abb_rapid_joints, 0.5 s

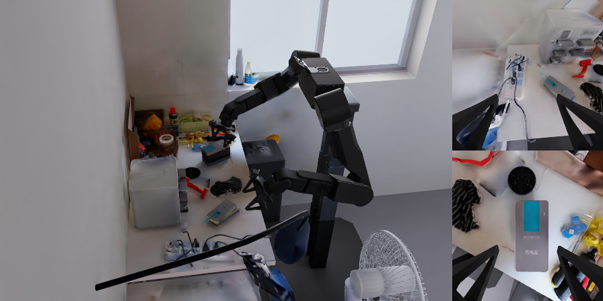R joints -9 49 32 -96 -47 5 54, 380 -303 115, 37 21 -90, 49 -87 0, 99. L joints -19 -15 14 124 21 -4 -52, 330 297 229, 83 -4 -56, -4 -100 1, 99. Camera 551 1565 1337, -9 -82 -56, -99 11 0
T_ROB_R: MoveAbsJ [-9.3,49.3,31.8,-95.8,-46.7,4.5,53.9], vmax, fine, tool0;
T_ROB_R: g_MoveTo 99.1;
T_ROB_L: MoveAbsJ [-19.0,-15.1,14.0,124.1,21.3,-4.4,-52.0], vmax, fine, tool0;
T_ROB_L: g_MoveTo 99.3;

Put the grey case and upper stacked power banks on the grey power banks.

T_ROB_R: MoveAbsJ [-9.3,48.2,32.6,-92.3,-44.9,5.5,51.2], vmax, fine, tool0;
T_ROB_R: g_MoveTo 99.8;
T_ROB_L: g_MoveTo 99.2;
